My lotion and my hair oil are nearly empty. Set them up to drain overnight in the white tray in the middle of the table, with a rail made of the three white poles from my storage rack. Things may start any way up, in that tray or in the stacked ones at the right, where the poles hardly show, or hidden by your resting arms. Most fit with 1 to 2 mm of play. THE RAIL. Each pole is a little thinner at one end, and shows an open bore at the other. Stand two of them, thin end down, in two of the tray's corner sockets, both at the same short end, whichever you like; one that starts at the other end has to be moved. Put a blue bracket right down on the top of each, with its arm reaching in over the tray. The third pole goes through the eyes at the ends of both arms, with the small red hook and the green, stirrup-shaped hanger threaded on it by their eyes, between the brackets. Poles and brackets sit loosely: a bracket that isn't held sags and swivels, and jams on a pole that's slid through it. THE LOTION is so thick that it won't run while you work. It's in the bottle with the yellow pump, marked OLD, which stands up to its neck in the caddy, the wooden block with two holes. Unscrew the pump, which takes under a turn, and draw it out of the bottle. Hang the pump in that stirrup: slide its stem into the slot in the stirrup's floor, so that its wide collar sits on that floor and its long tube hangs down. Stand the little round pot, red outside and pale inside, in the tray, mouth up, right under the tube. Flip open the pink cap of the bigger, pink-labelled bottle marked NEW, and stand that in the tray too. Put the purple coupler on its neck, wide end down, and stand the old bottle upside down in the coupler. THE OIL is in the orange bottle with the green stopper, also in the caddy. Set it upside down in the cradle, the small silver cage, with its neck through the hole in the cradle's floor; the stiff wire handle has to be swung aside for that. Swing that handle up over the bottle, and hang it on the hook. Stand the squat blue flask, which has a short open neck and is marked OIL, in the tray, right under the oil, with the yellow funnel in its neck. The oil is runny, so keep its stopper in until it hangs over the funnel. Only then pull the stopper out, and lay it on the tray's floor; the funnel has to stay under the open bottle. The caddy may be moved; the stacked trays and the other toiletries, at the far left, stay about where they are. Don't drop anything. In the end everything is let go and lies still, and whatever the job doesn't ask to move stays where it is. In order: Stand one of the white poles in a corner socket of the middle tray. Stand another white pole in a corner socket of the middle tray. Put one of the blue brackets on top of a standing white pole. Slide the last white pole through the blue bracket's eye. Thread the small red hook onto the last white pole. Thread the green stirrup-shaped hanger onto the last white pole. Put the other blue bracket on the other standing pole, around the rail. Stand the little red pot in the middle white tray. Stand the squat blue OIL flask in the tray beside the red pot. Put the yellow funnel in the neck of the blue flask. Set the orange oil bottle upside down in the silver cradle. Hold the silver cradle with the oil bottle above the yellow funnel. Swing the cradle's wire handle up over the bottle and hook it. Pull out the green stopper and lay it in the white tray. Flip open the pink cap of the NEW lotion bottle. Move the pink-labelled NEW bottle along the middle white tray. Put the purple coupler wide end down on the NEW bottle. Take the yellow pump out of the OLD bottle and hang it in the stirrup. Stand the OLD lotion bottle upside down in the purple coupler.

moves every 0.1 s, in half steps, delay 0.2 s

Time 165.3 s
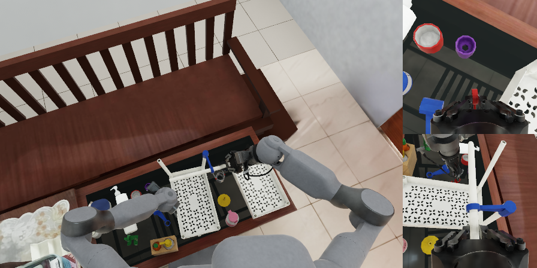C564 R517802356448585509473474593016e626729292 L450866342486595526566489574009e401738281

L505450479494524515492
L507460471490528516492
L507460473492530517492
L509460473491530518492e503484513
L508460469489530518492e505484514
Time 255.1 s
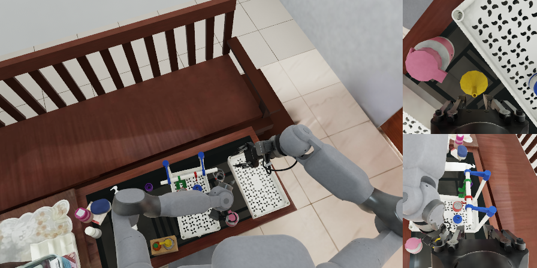C564 R527767349444583509476474594034e637715284 L524857336511596524408501540030e435749299

L501516502
L501516502
L502516500
L500516500
L500512500
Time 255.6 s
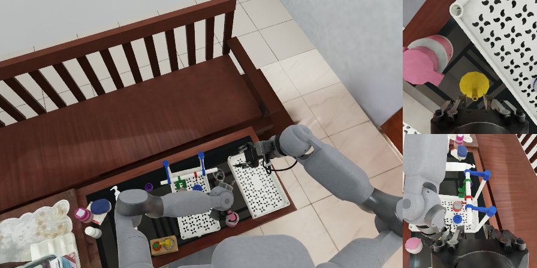C564 R527767349444583509476474594034e637715284 L525862337511596524408501540030e437751299

L500508500502500500470
L500504498502500499470
L503502497500500498482
L501502496498500500490
L499502498500500500490
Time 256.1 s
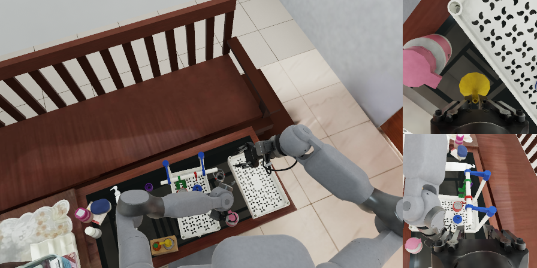C564 R527767349444583509476474594034e637715284 L525863337511596525409500540011e437751299

L498502500500500500490
L500502498
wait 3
L497470497500498498490
L495440497499498496490
L501442506
L498438510503496488490
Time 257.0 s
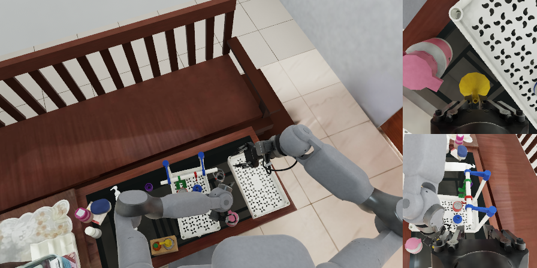C564 R527767349444583509476474594034e637715284 L524859335512596523408502539011e434750298

L486432499503492480490
L479424501503492478490
L482424500503492478490
L486420499501492478490
L482422500501492478490
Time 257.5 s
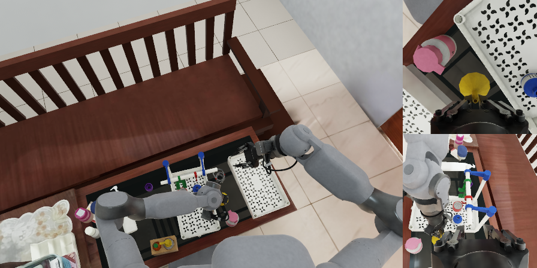C564 R527767349444583509476474594034e637715284 L520844335525593526407515534011e419744293

L483420502504490476490
L480422499504490476490
L482422498503492478490
Re502488500 L480424497501490478490
Re502488500 L482422498501490478490
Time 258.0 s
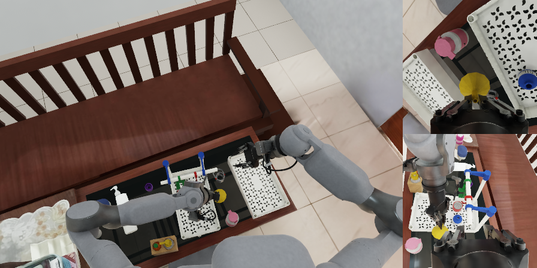C564 R527767349444583509476474594034e637714284 L515826333540587529409534526011e402736283

L478424499503490478490
L480424497503492478490
L479426495503492478490
L480424497503490478490
R487514487493508511485 L474428496502488474490
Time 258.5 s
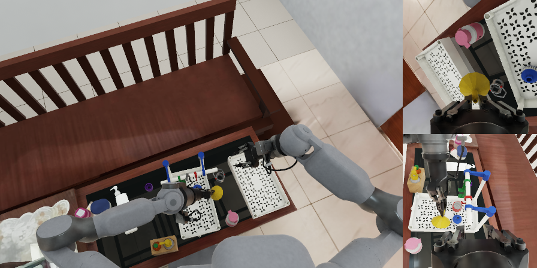C564 R527767349444583509476474594034e638714284 L511810332553578533415550520011e390729271

R475526475489516522485 L470428495503488470490
R485528476490510514489 L476460496500492482490
R481524475488512516500 L478476497500490482490
R472526473486518525500 L474474496503488472490
R474542461483520527500 L459490492501484469490
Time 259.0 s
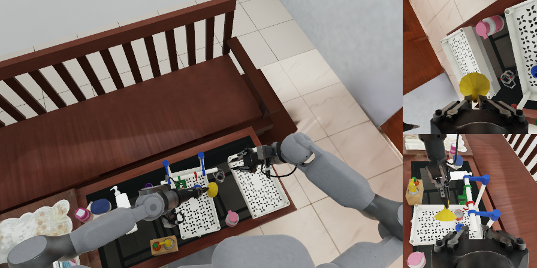C564 R523771346436576509487478597020e640717279 L506795331566564539427567513011e381720255

R470538462483520527500 L459502492499484469490
R468536461481518526500 L457518490499486469490
R470538464481518526500 L456526494501484469490
R472538464483520527500 L457538492499484471490
R472538462483520527500 L457542492499486471490
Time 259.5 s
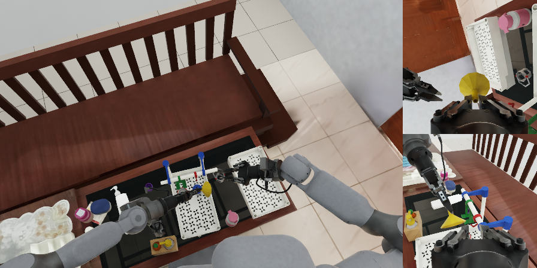C564 R515779338421560512509492599019e643723270 L499792329577541549450586506011e378716242

R471540460481520526500 L456546494499484469490
R470540462481520526500 L459548492499484469490
R470540462481520526500 L461548491499486469490
R468538461481520526500 L461548493499486469490
R468538461481520526500 L461548493499486469490
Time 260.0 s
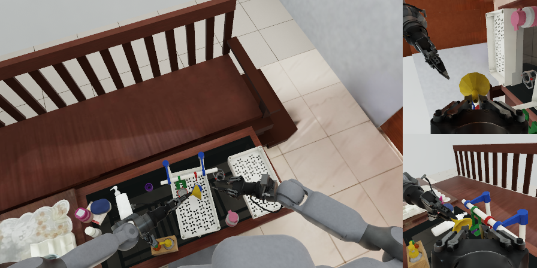C564 R508788331411541522528511595019e643730263 L489800327578516560478598502011e379722241

R470540464481520528500 L461548493499486469490
R473538467484518525500 L476532496497492485490
R478536472485516519500 L492518498
R482526479488512518500 L499498504
R491516487494506509500 L501496504
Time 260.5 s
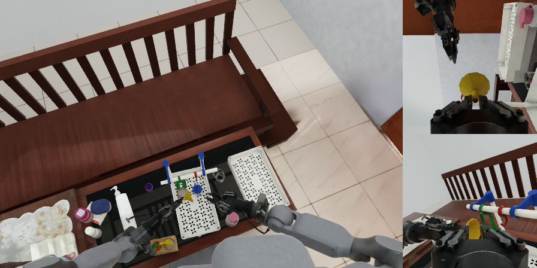C564 R499797322409521534540534585019e640741258 L482809325574500568500600500011e383733243

R492516490494506507500 L501496504
R490512491494508509500 L501496504
R489516487492506508500 L501496504
R492512490494506507500 L501496504
R492510490496506507500
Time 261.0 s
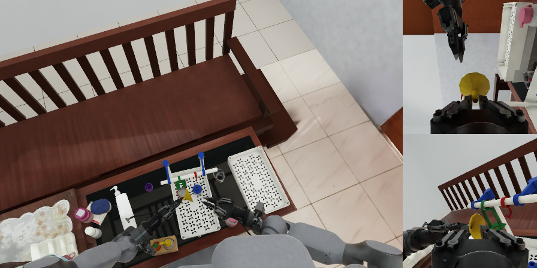C564 R497800320409516539542542581019e637747256 L482808326574500568500600500011e383733243

R491512487494504507500
R492514490494504507500
R495506495497504505500
R497504495
hold
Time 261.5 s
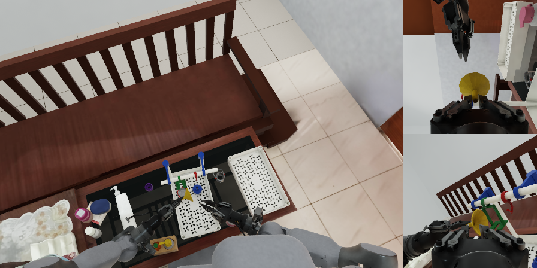C564 R495802318410512542542547577019e635751254 L482808326574500568500600500011e383733243

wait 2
R479502509
R465504516
R468500515
R476502515
R476502513
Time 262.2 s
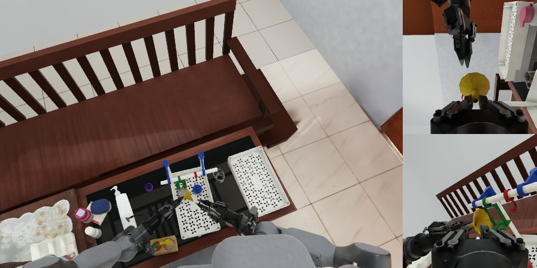C564 R490803320410511542542548577019e632754256 L482808326574500568500600500011e383733243

R479500511
R485502511
R487502509
R488500507
R488500507
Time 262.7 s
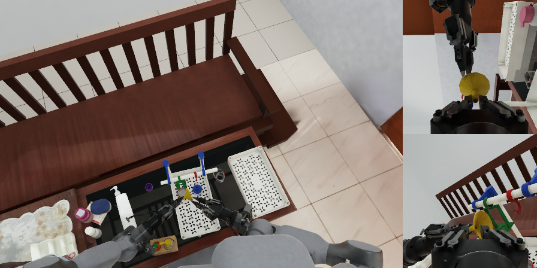C564 R486803322410512542542548577019e629757258 L482808326574500568500600500011e383733243

R486500509
R490500506
R495498503502500499481
R500500502500500498481
R498498501500500500491
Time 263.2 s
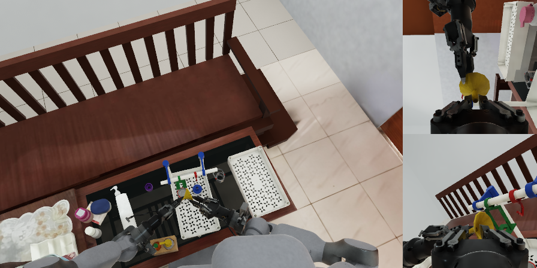C564 R483804323410512543543548577010e627759259 L482808326574500568500600500011e383733243

hold
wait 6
L500500498500500500514
L500500498500500500514
L500502498500500500511
hold
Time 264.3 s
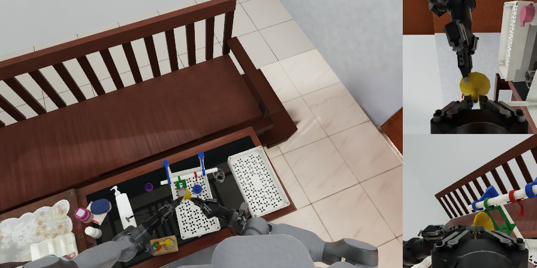C564 R483803323410512543543548577002e627759259 L482808326574500568500600500016e383733243

hold
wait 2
L479502483
L463502466
L447506454
L444504451
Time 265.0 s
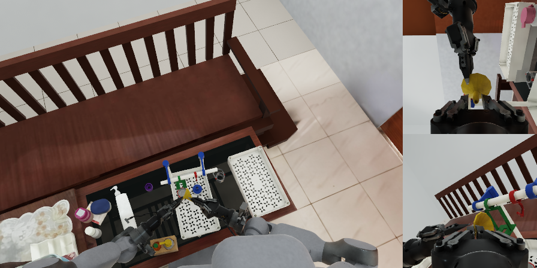C564 R483803323410512543543548577002e627759259 L478807323574499568501600501023e382731241

L458504463
R510500492509492488499 L479506483
R518500486518484478499 L497502497
R521494489521484474499
R516492485521484474499
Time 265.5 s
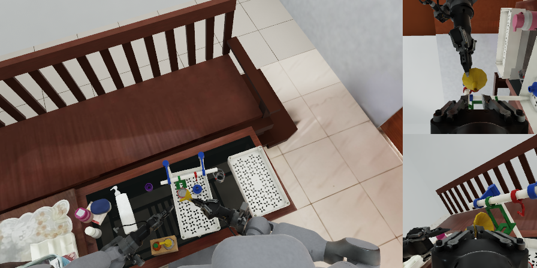C564 R484804322409515540542541581002e628757260 L471808316573500568500600500023e380727238

R516492483521482474499
R518492484521482474499
R518492486521484474499
R514494483520484476499
R513496487520484476499
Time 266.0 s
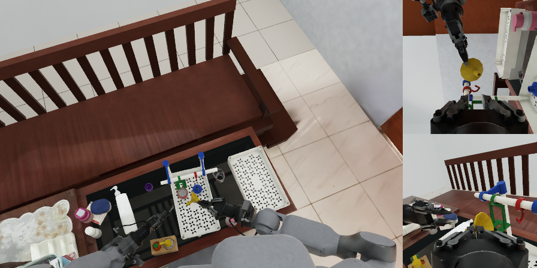C564 R491804318410533529535512593002e635746263 L471808316574500568500600500023e380727238

R514502491521484474499
R511504497523486475499
R511508498523486475499
R507516504522488477499
R506522510524490477499e493504511
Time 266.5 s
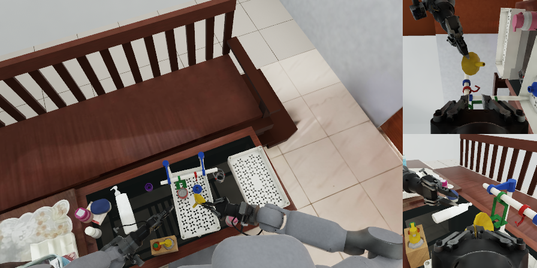C564 R495806317417549526522486597002e637741266 L471808316574500568500600500023e380727238

R500532516524492477499
R496536524526492477499
R493548535526494477499
R492556541526498479499
R493540529517500488499
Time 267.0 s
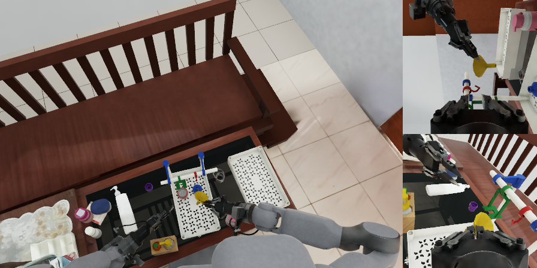C564 R496815322426559533508460591002e634743271 L471808316574500568500600500023e380727238

R493542529515500487499
R492552541523500483499
R490544533520500486499
R494546532518500486499
R493548535520498486499
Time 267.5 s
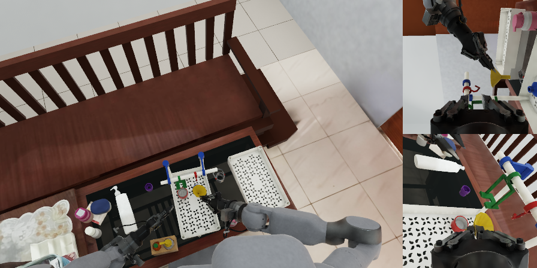C564 R494825331434561543502444583002e627748276 L471808316574500568500600500023e380727238

R492546533517498488499
R499528520510500492499
R496520516508502494499
R496522517510500492499
R492522515510498494499
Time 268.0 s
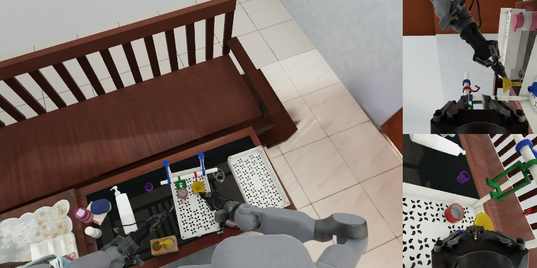C564 R493835338439561551496434575002e620753279 L471808316574500568500600500023e380727238

R499520514508500494499e486516497
R499514512505502495499e489516495
R496514507503500497499
R498512510505500495499
R498512510507500496499
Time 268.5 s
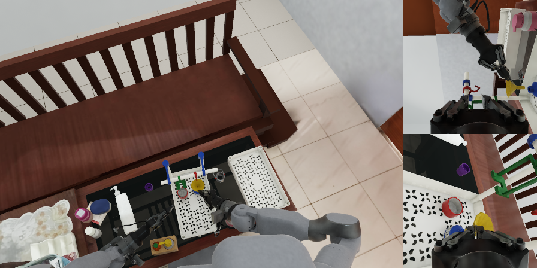C564 R492839341442561555492429570002e617756280 L471808316574500568500600500023e380727238

R496512507507500498499
R497510503
R498506500
hold
hold
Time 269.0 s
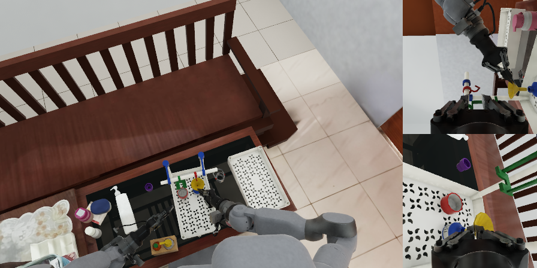C564 R492841343444560557490426567002e615758281 L471808316574500568500600500023e380727238

R497502497501500494499
R495506497505500489499
R491502496503498495499
R495502497
R500508500
R502514500
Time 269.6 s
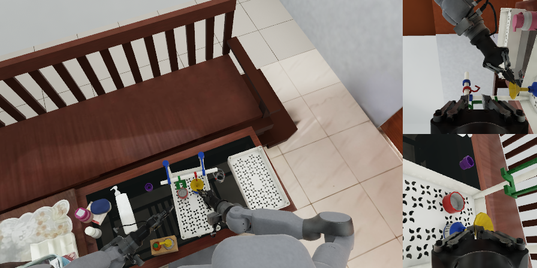C564 R491842343447561558487426566002e613758282 L471808316574500568500600500023e380727238

R500512500
R499514498
R499514498e495514488
R499512498e495514486
R499506498
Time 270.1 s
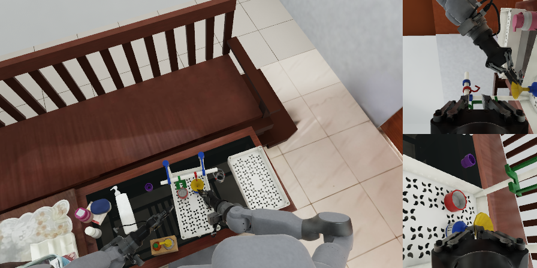C564 R491845343447561559487426565002e612759281 L471808316574500568500600500023e380727238

hold
hold
hold
R498510500
R498518500
R500522500
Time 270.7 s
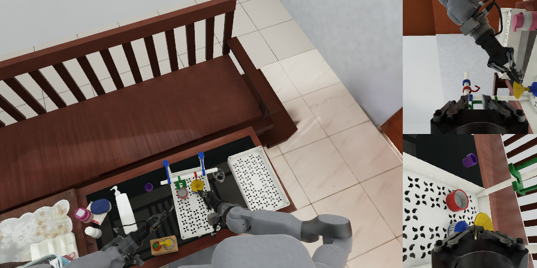C564 R491847343447561558487426566002e612761280 L471808316574500568500600500023e380727238

R502522500
R502514499500500498519
R500506498500500498519
R500502500500500500514
hold
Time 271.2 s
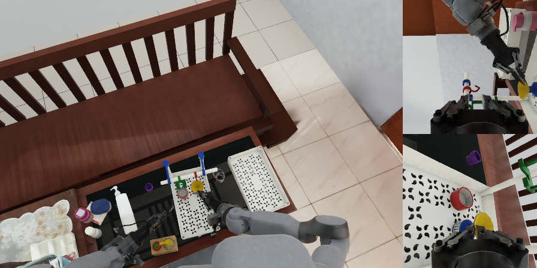C564 R491850343447561559486426565011e610762279 L471808316574500568500600500023e380727238

hold
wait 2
R511490490
R519478480
R530468468
R532460460
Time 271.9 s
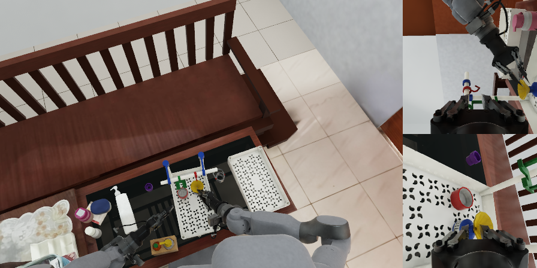C564 R493849341447561559486426566019e613761278 L471808316574500568500600500023e380726238

R527474480494512509539e530500460 L490508489485502503515
R520488503488524516539e511520453 L480518479472504506516
R521498513483530519528 L475518475468504507511
R524500518486530517509 L479518474466504506500
R524500518486530517500 L479514474466504506500
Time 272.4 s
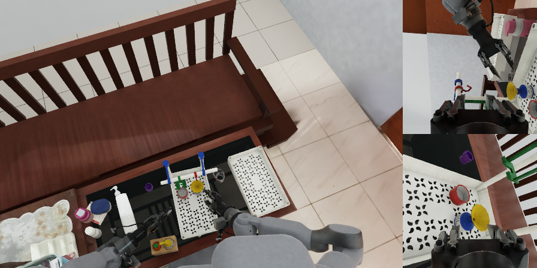C564 R500844339450561561503431572057e619761270 L467812312575514565497598483038e378720236

R525500516486530517500 L479514476468506505500
R522500518488530518500 L479514476468506505500
R521502515485528519500 L478516478468504507500
R521504515485528519500 L478514478468504507500
R524506520488530518500 L480514479468504507500
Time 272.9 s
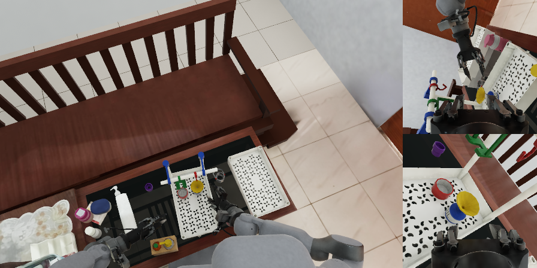C564 R506844343457562565533444576058e618766261 L461819305576538553490587453038e376709232

R521510515486530517500 L478514480468504507500
R523512516486530517500 L478514478468506505500
R524512518486530517500 L478516480469506507500
R524516518486530517500 L474518481469504509500
R524518518486530517500 L474516481468504507500
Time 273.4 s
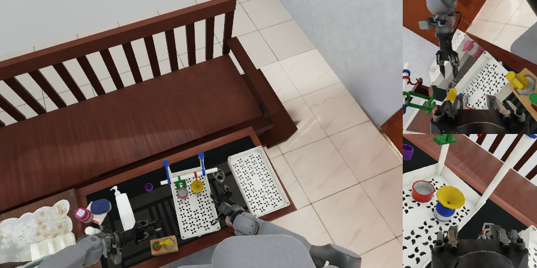C564 R512847347466565568561461569058e615771253 L456824297576556534482567428038e376704230

R523520516485530519500 L474518481468504507500
R524522518486530517500 L473518483469504507500
R524524518486530517500e483512492 L476518482469506507500
R525524516488530518500e484510496 L476520482468506507500
R526524519488528518500 L477520484468504507500
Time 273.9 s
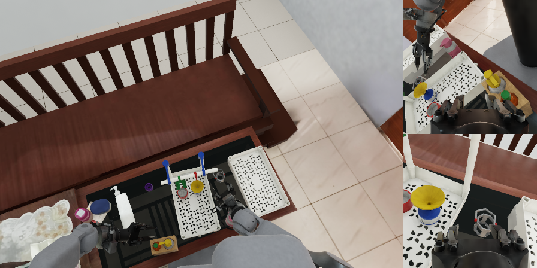C564 R518852351473569567583482552058e609776248 L450829289573568510475540412038e376705231

R522522518486526515500 L477518486472504506500
R521518513489522512500 L478516489476504505500
R514514510491518510500 L482514491480502505500
R509510504494510507500 L490508500491500504500
R503502503 L492506498493500502500
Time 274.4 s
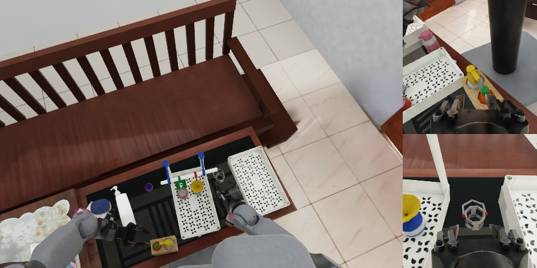C564 R523857355478573565594498534058e605778246 L445833284569571489470515406038e377710236

R500500502e509494514 L490508491489502503500
Re510492517 L489508493487502503500
R503498503 L491508494487500503500
R501500502 L489510493487500503500
L491508494491502502500
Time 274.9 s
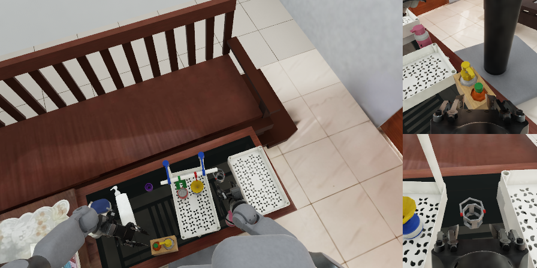C564 R523857355478573564594499533058e605778247 L443834282568571483469506405038e377712238

L494504499
hold
hold
hold
hold
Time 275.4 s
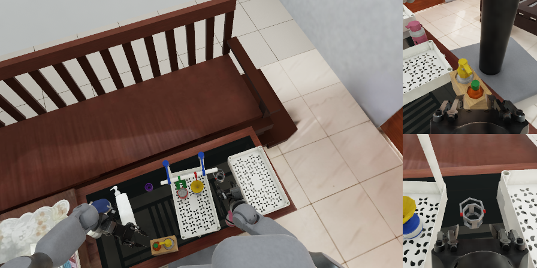C564 R523857355478573564594499533058e605778247 L442835281567571479468502405038e377715240

hold
L515516496
L527528490
L528526486
L522522487
L519520490
L517518490
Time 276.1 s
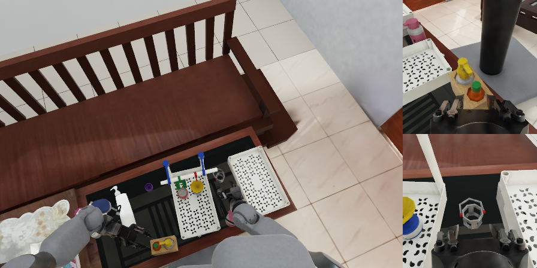C564 R523857355478573564594499533058e606778248 L446840280567571479468502405038e378717242

L514514491
L512512493
L512510493
L512512493
L512512493
